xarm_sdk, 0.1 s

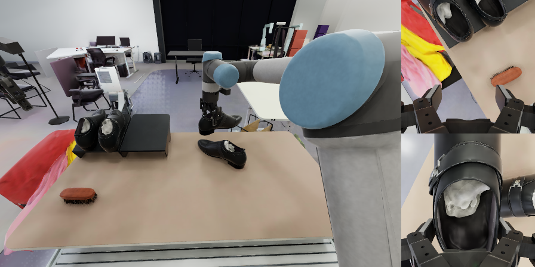R 658 -59 165, -1 -1 -100, -85 -53 1, 73. L 443 542 359, 15 -1 -99, -51 -86 -6, 66. Camera -21 10 573, 81 -3 -59, -3 -100 1
right.set_servo_cartesian([658.4, -58.9, 164.9, 179.3, 0.1, -58.1])
right.set_gripper_position(734)
left.set_servo_cartesian([442.8, 542.0, 358.7, -176.2, -7.5, -31.3])
left.set_gripper_position(661)

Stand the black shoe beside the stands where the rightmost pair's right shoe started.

right.set_servo_cartesian([687.0, -179.8, 148.1, 179.9, 0.0, -83.9])
right.set_gripper_position(331)
left.set_servo_cartesian([442.9, 542.0, 358.8, -176.3, -7.5, -31.3])
left.set_gripper_position(660)
